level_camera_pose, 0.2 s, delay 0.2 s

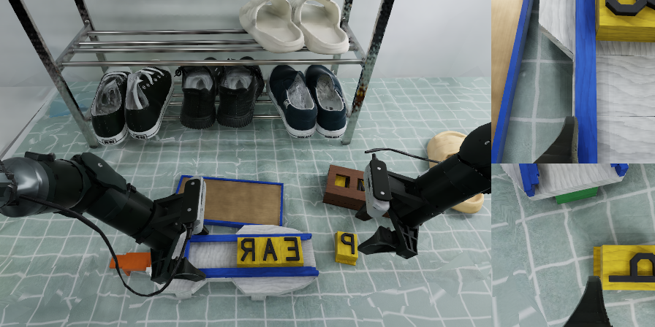R 200 451 272, -45 89 8, 20 1 98, 59. L -80 468 243, 55 83 1, 2 0 -100, 74. Camera 527, 0 72 69, 100 0 0
R550613318455589508520501598059 L480617311555583501502500400074

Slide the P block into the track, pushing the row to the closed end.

R553616318456589510522501598060 L480617311555583502502501400050
